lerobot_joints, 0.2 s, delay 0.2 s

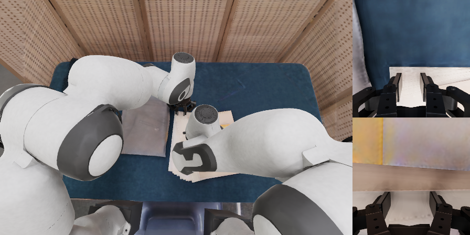R joints 7 14 19 -154 -1 167 56, 356 -59 21, -4 7 -100, -97 -24 2, 52. L joints -10 33 -15 -114 5 136 -73, 502 -2 25, -19 0 -98, 1 -100 0, 25. Camera 154 -17 858, 36 4 -93, 9 -100 -1
{"right_j1.pos": 6.5, "right_j2.pos": 13.8, "right_j3.pos": 19.0, "right_j4.pos": -154.3, "right_j5.pos": -0.7, "right_j6.pos": 167.2, "right_j7.pos": 56.3, "right_grip.pos": 61, "left_j1.pos": -10.2, "left_j2.pos": 33.2, "left_j3.pos": -15.1, "left_j4.pos": -114.2, "left_j5.pos": 5.1, "left_j6.pos": 136.3, "left_j7.pos": -73.5, "left_grip.pos": 30}

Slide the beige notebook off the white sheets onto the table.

{"right_j1.pos": 6.4, "right_j2.pos": 13.7, "right_j3.pos": 17.6, "right_j4.pos": -154.1, "right_j5.pos": -1.2, "right_j6.pos": 167.3, "right_j7.pos": 56.6, "right_grip.pos": 61, "left_j1.pos": -10.2, "left_j2.pos": 34.4, "left_j3.pos": -15.1, "left_j4.pos": -114.0, "left_j5.pos": 5.0, "left_j6.pos": 137.2, "left_j7.pos": -73.3, "left_grip.pos": 30}
